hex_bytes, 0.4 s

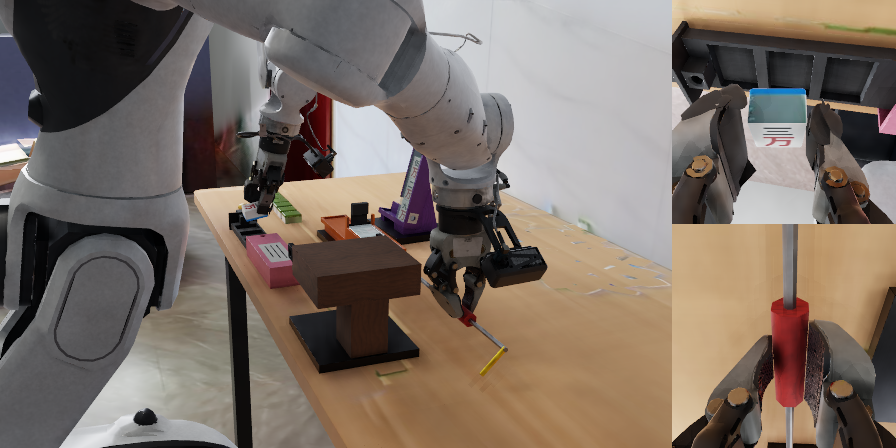R 164 392 837, 4 100 -4, -94 2 -34, 18. L -143 370 1263, -24 97 7, 34 16 -93, 32. Camera 442, 0 31 95, 100 0 0

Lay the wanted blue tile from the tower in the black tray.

7A78228097F97FA802F607D380C8807FA7BB7F8FFF
